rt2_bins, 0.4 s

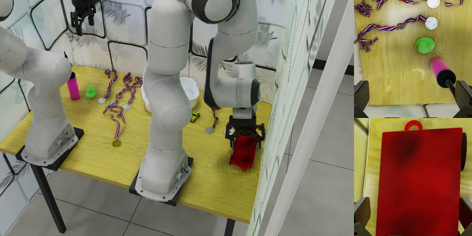R 164 -487 40, -27 -20 -94, -8 98 -19, 85. L 329 231 315, -2 2 -100, -100 1 2, 85. Camera -766 -518 1025, 69 23 -68, 32 -95 1

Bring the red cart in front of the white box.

0 127 128 123 154 130 120 0 128 128 128 128 128 128 0
